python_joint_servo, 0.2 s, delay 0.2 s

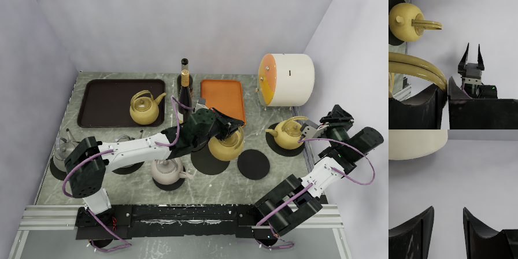R joints -56 64 44 9 -61 -100, 296 -513 291, 99 9 -9, 9 0 100, 34. L joints -64 98 74 10 -12 -94, 254 -182 275, 63 -74 -24, 16 -18 97, 5. Camera -171 -6 925, 52 -3 -85, -1 -100 3
right.servo_j([-0.976, 1.123, 0.761, 0.154, -1.065, -1.750])
right.gripper.move(0.034)
left.servo_j([-1.118, 1.718, 1.290, 0.175, -0.213, -1.634])
left.gripper.move(0.005)

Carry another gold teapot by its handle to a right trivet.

right.servo_j([-0.976, 1.123, 0.757, 0.153, -1.065, -1.753])
left.servo_j([-1.187, 1.946, 1.468, 0.245, -0.227, -1.639])
left.gripper.move(0.000)
